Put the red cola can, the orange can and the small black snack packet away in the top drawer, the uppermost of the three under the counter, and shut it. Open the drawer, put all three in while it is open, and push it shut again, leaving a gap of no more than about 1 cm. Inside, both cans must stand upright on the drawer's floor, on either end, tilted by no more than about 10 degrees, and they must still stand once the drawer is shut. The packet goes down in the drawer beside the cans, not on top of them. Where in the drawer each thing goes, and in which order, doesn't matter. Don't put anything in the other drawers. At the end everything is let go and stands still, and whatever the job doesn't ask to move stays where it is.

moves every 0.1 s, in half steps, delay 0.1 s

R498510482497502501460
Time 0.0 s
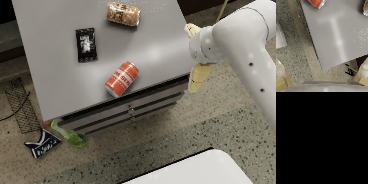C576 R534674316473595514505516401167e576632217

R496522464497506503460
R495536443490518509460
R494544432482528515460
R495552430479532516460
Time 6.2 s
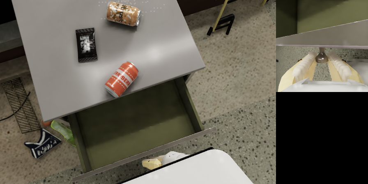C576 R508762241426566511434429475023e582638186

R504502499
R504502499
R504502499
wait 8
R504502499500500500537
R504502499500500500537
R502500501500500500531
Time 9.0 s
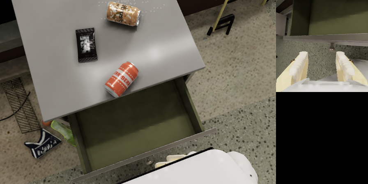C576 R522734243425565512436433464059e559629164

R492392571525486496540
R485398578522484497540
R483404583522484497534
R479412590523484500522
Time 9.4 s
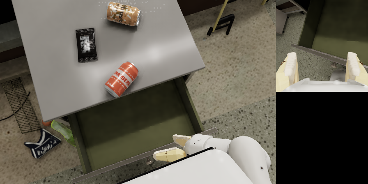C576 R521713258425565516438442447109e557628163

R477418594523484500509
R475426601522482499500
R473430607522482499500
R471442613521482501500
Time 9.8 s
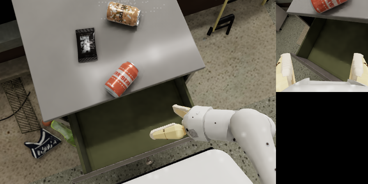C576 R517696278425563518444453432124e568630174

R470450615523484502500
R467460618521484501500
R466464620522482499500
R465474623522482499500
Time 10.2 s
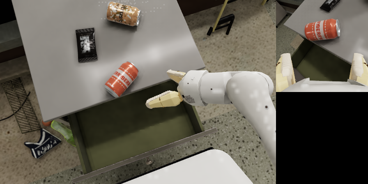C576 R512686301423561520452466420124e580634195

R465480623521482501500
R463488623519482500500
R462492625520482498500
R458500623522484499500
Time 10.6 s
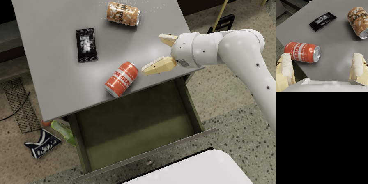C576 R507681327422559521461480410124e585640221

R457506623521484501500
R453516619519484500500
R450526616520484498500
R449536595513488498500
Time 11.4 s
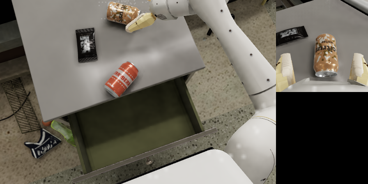C576 R491689365419555521475500403124e576656260

R492508506
hold
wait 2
R489514507
R481528512
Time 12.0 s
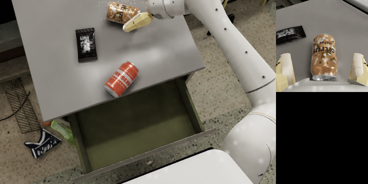C576 R490691367419555521475500403124e575657263

R468548512
R462556512
R466548505
R473538503
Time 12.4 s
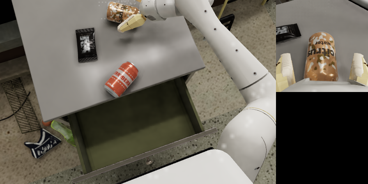C576 R484699369419555521475501403124e574659266

R487520502498500499460
R494510498498498499460
R499502497500500500460
R498502499500500500460
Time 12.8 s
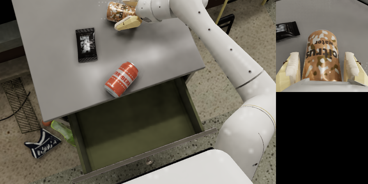C576 R482703370419555521475500403086e573660267

R501502498500500500460
R501500498500500500460
R501500498500500500460
R501500498500500500460
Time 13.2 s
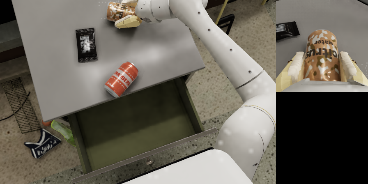C576 R481703370419555521475501403072e573660267

R501500498500500500460
R500484500
R500468500
R499436502
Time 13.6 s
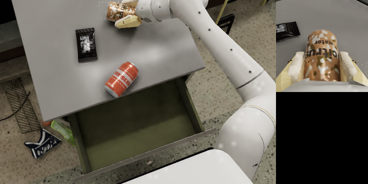C576 R482701370419555521475501403072e572660267

R498416499
R496414501
R494422500
R494456500
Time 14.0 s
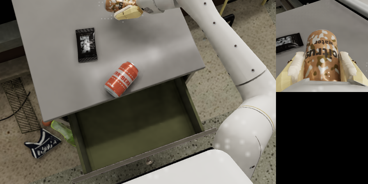C576 R482687370420556521475500403072e570657267

R496484499
R498500499
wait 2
R508490484499498497490
R517480470
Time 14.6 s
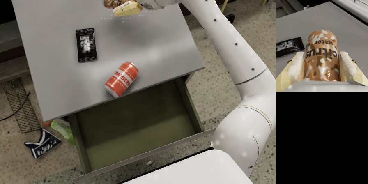C576 R482683369420556521476501403072e569656266

R531468454502496488490
R540464442505492480490
R548458426507490475490
R555462411507488469490
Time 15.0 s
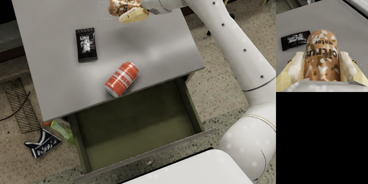C576 R488678359425564518480504402072e570650259

R563464399508486465490
R565468394508484465490
R568478391509484463490
R571486389511486464490
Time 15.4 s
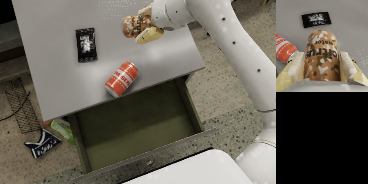C576 R501674339442580513494512401072e573641243

R568496386511484464490
R571502385509484463490
R568514386509486463490
R568524391509486463490
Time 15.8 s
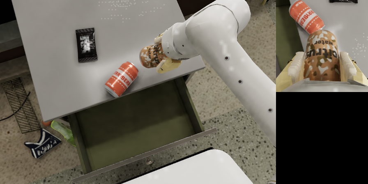C576 R514675316464592513509517402072e575634223

R566542396507484462490
R564554402507486462490
R554578419509486463490
R546594436509484463490
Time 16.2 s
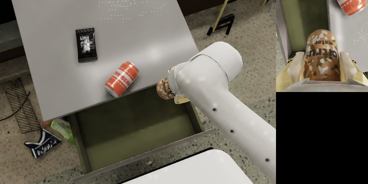C576 R527686296488598515525517405072e575630202

R534612457507484462490
R523618476507484462490
R512624489507484462490
R505626498507484462490
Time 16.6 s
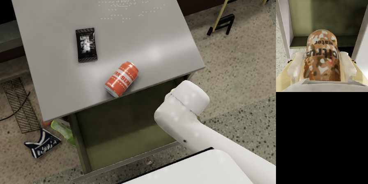C576 R534709289513597521540514409072e573629195

R502630501505482462490
R499632502503480463490
R496630501502482465490
R496626499501484466490
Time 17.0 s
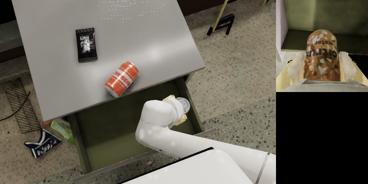C576 R536734290536589529552507415072e571631211

R494612498499488478490
R492600497497492490490
R494580498
R497566497
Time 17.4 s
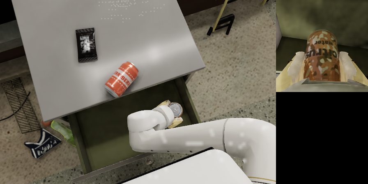C576 R535755290545583532557501418072e565635234

R499544497
R499532497
R498516499
R498506499
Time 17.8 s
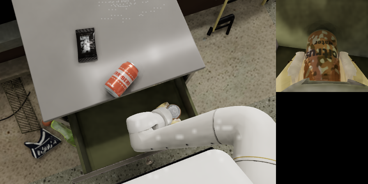C576 R535763290545583532558500418072e563638242

hold
hold
R498502499500500500526
R498502499500500500526
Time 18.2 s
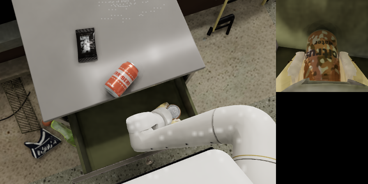C576 R535764290545583532558500418073e563638243

R498500499500500500521
R500500500500500500505
hold
hold
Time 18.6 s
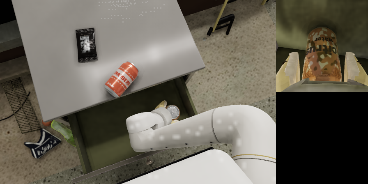C576 R535764290545583532558500418096e563638242

hold
R495480496
R489460494
R486434493
R486418491
R486398491497500508500
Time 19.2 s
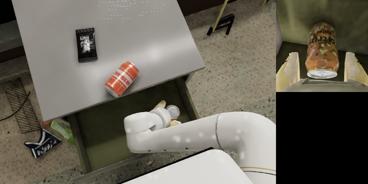C576 R533755288546583531558499419096e564636235

R488386492493498513500
R493384495486498523529
R494388498477498530529
R500390500475498534517
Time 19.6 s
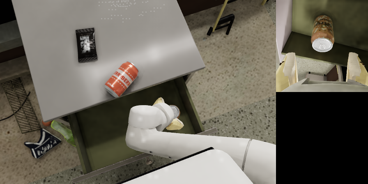C576 R530734286534591523562496422114e570631215

R499392502473498533500
R497392503473498533500
R492396504473496533500
R487400508475496536500
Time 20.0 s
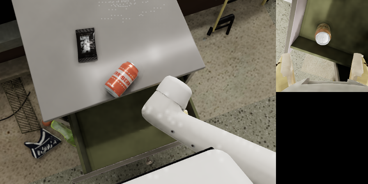C576 R528712285511599504566495425124e574630205

R480402514476496538500
R472408526480496539500
R464414536482496540500
R449432548479496541500
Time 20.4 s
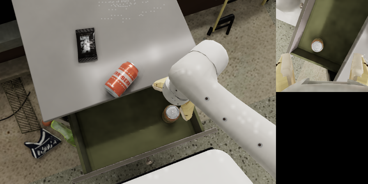C576 R523691288484598487570502428124e576632211

R438448561477496541500
R431468569475496540500
R427482574474496537500
R423502573471494534500e471536623
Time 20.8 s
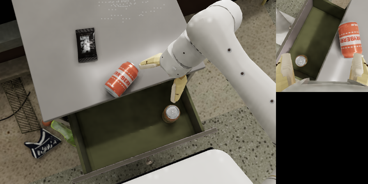C576 R510680300457586472569512429124e575636230

R420514569469494534500e463540623
R422534551477492522500
R430550535483492511500
R449550512489492502500
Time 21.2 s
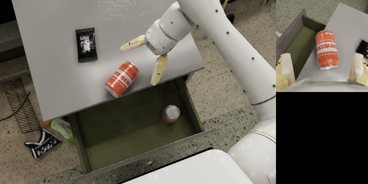C576 R495683311443570456570513430124e569644251

R463546497493492495500
R483526494497496497500
R492508497
hold
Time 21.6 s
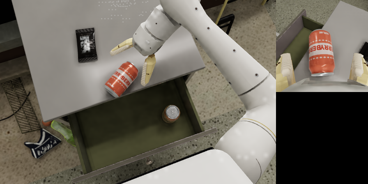C576 R489690312446568451573509432124e566646258

hold
R494516494497498497500
R487530489496496494500
R480546480494494492500
R477554475494492492500
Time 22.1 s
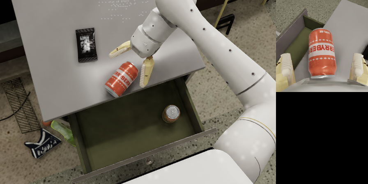C576 R487695310448569449574506433124e565647259

R480548478496492494500
R485536482496492494500
R493520491497496497460
R495508496498498499460e489494500
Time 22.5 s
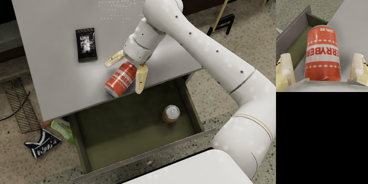C576 R484703306454569445577501436118e564648261

R498500499500500500460e492492497
R499498497500500500460
R501498498500500500460
R500498500500500500460
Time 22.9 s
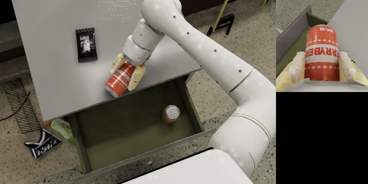C576 R484704306454569444577501437068e562647261

R500498500500500500460
R500498500500500500460
R500500500500500500460
R500484500
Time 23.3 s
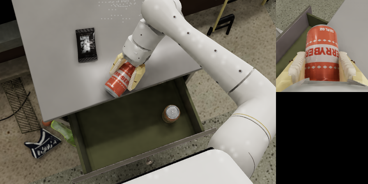C576 R484703306454569444577501437067e562647261

R500468500502502501490
R498438499503504503490
R500416500504506506490
R500416500506506506490
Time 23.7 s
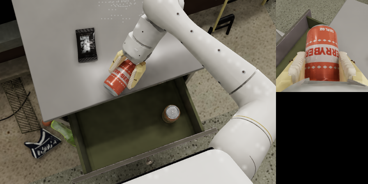C576 R484695306452569445576502435067e563646259

R500426500504506506490
R498456499
R498484499
hold
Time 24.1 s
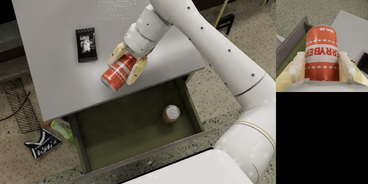C576 R483683306448568449574506433067e563643256

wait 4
R512500485503500499490
R525498471506502496490
R541498455515504486490
R549500445521504476490
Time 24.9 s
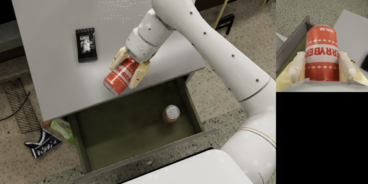C576 R487684302450571451574505432067e565641250

R552502438525504471490
R553506434528504468490
R554516437528506468490
R554526438528506468490
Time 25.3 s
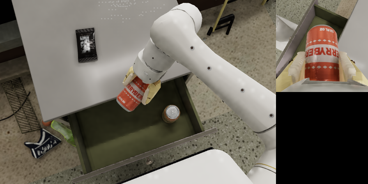C576 R497686291466588467572501430066e570634232

R548542447528506468490
R542552453530504468490
R533566467528504468490
R525574477528506468490
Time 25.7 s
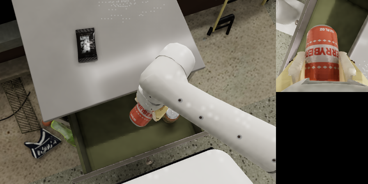C576 R507696282487598487569499427066e573631215

R515580486528504468490
R511580493527502467490
R504582499527502467490
R501584503527502467490
